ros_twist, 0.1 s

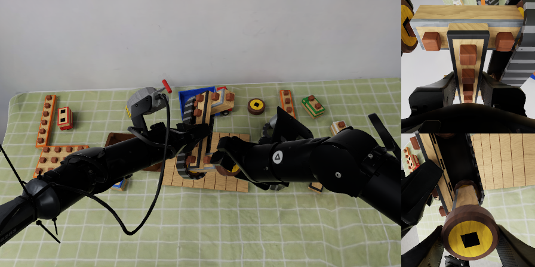R 249 -26 237, 33 58 -74, -16 -74 -65, 51. L 333 31 220, 55 -75 -36, 32 59 -74, 31. Camera 13 -3 711, 54 5 -84, 1 -100 -5

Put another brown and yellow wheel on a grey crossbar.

right_twist: {linear: {x: 0.010, y: 0.013, z: -0.013}, angular: {x: 0.03, y: 0.01, z: 0.02}}
right_gripper: {position: 0.037}
left_twist: {linear: {x: 0.000, y: 0.000, z: 0.000}, angular: {x: 0.00, y: 0.00, z: 0.00}}
left_gripper: {position: 0.018}
